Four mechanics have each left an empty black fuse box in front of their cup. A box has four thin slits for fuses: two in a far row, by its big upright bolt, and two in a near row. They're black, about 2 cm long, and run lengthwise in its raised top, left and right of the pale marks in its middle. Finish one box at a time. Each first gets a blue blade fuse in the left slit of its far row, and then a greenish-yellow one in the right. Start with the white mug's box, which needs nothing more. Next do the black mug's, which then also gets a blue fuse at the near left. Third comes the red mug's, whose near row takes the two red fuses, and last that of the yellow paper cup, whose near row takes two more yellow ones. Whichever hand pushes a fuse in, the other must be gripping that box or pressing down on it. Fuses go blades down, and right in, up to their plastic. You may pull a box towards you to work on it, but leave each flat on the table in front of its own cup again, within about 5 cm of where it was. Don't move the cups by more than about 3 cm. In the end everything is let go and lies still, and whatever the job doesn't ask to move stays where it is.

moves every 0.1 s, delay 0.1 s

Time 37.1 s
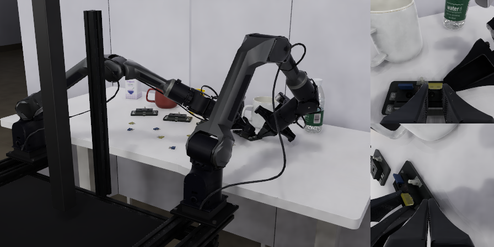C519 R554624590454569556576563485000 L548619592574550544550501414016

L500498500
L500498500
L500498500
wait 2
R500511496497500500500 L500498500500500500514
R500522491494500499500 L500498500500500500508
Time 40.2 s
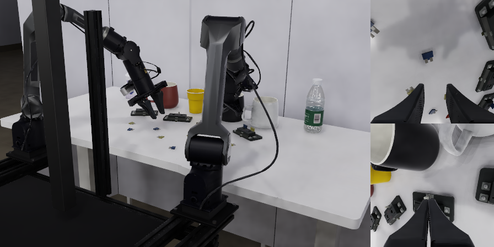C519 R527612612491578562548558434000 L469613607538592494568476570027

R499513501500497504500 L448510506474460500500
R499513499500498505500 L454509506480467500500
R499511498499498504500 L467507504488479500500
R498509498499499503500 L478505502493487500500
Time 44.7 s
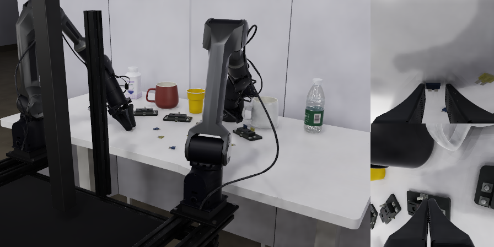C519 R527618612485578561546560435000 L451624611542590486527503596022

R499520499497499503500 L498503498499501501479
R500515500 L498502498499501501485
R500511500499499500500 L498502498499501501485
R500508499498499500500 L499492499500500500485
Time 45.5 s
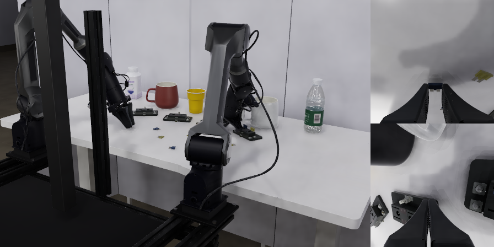C519 R527624611483579558544559432000 L451621611541590486528502596016

R496524489493498501500 L546463504529529479490
R496524489494497500500 L551465506539536479490
R496523489494497500500 L551467509544537481490
R498510496498498499500 L548472508548537486490
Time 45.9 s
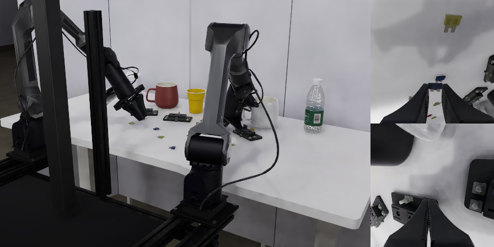C519 R527624611483579558544559432000 L465614612554584498557465574016

R500497502501499499500 L545476508549536490490
R500498501 L544481508551535495490
L543483508551534498490
L543484508552532501490
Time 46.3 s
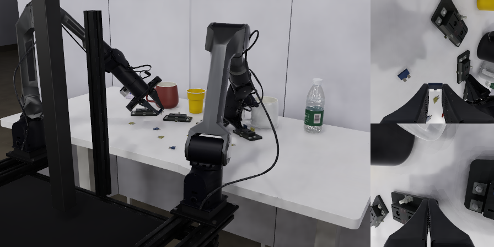C519 R527624611483579558544559432000 L478610613563576517574435519016

L543485508554531503490
L544487508555529506490
L544487508556526507490
L545489509554523511490
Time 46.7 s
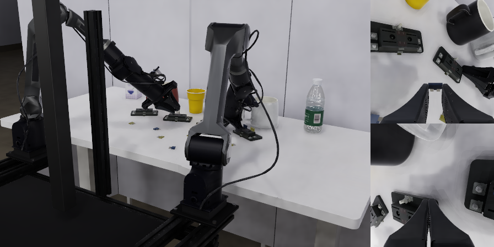C519 R527624611483579558544559432000 L492609615568565535573448455016

L547490509553520513490
L546493509545514513490
L543496509536509511490
L534497507522504506490
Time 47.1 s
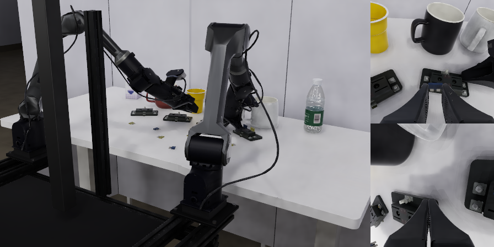C519 R527624611483579558544559433000 L507611618568553551564491424016

L525496505512501502490
R500502499 L514497505506500498490
R500504498499500500500 L508499505504500496490
R500504498 L505499505504501495490
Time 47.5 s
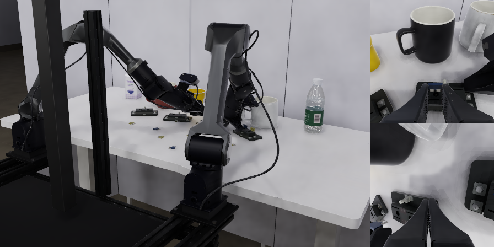C519 R527624611483579558545559433000 L513614619567550555563501422016

R500504499 L504498505503501495490
R500504499 L502496504502501497490
R500504499 L501494504
R500504498 L500492504
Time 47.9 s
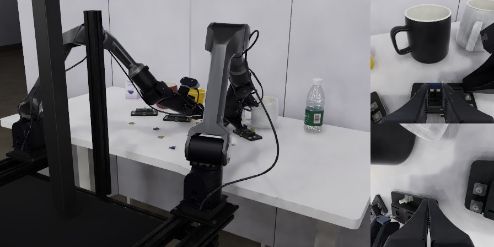C519 R527624611483579558545559433000 L514616619570547554561501421016

R500504499 L500492504
R500504499 L500492503
R500504499 L500492503
R500504499 L500492503
R500504499 L500492503
R500504499 L500492503
R500503499 L500493502
R500503499 L500493501
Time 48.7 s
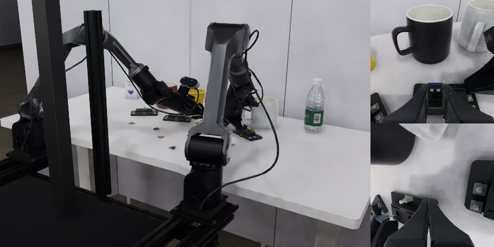C519 R527624611483579558545559433000 L514616620569547555561502421016

R500503499 L500493501
R500503499 L500493501
R500504499 L500493501
R500503499 L500493501
R500503499 L500493501
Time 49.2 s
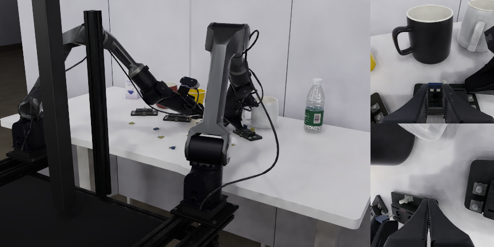C519 R527624611483579558544559433000 L514615620569547555561501421016

R500503499 L501494501
R500503499 L501495500
R500503499 L501495500
R500503499 L500495501
R500503499 L501495500
R500503499 L501495500
R499503499 L501495500
R499503499 L500496500
R499502499 L500495501
R500502499 L500496501
R500503499 L500497500
